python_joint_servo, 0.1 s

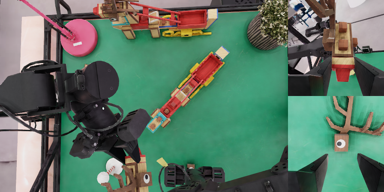R joints 28 128 104 -66 0 -61, -199 -81 60, 0 0 -100, 1 100 0, 43. L joints 9 91 97 -52 57 76, -92 68 375, -78 -49 -38, -26 81 -52, 31. Camera 13 -20 822, 5 13 -99, 0 -99 -13
right.servo_j([0.497, 2.231, 1.813, -1.160, -0.003, -1.064])
right.gripper.move(0.043)
left.servo_j([0.150, 1.596, 1.689, -0.906, 0.997, 1.319])
left.gripper.move(0.031)

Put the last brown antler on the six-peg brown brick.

right.servo_j([0.495, 2.236, 1.823, -1.168, -0.005, -1.065])
right.gripper.move(0.044)
left.gripper.move(0.017)
